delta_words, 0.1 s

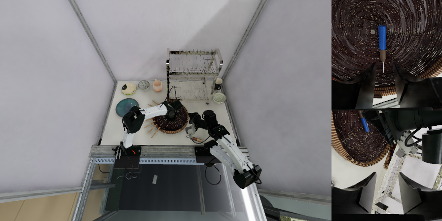R 162 786 398, -71 52 48, -34 -85 41, 44. L 21 921 437, 14 95 26, 85 2 -52, 33. Camera 979, -2 87 50, 100 2 0

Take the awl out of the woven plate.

R close 1 L down 19 away 6 tipaway 1 cw 1 tipright 2 open 1
